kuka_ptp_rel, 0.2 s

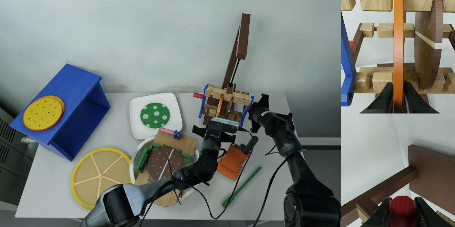R joints -5 96 -68 16 19 84, 471 -311 189, 74 3 -68, -66 22 -71, 17. L joints -63 124 -103 80 43 -96, 396 -158 224, 90 -27 -33, -28 -96 0, 6. Camera -2 -11 944, 51 2 -86, 0 -100 -2

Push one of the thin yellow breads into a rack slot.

R: GRIP(0.0)
L: PTP_REL {A1 0.46, A2 0.99, A3 -1.68, A4 -0.72, A5 -0.31, A6 1.14}
L: GRIP(1.1)
